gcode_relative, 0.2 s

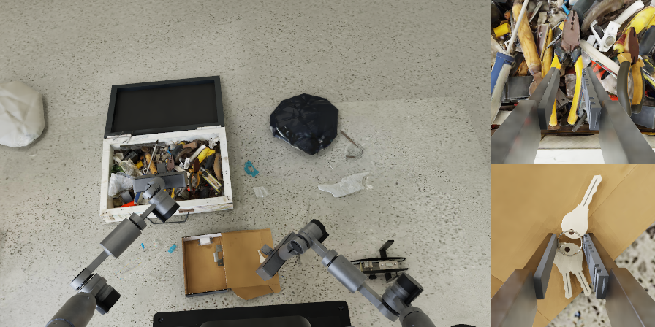R 353 -65 19, 9 26 -96, 72 -68 -12, 22. L 647 265 151, 56 2 -83, 6 -100 1, 19. Camera 15 8 1428, 46 -1 -89, -5 -100 -1

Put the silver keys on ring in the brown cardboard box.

T1 G91 G1 X0.1 Y0.1 Z8.5 A0.0 B0.0 C0.0 S19.7
T2 G91 G1 X0.0 Y0.0 Z0.0 A0.0 B0.0 C0.0 S18.0
